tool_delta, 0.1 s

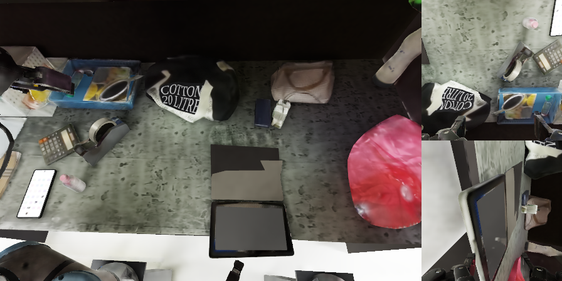R 61 708 -13, 47 39 79, 10 -92 39, 61. L -327 345 309, 3 88 48, -100 -1 7, 87. Camera 774, -1 88 48, 100 2 0

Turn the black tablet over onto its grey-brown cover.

R494459523468500506499
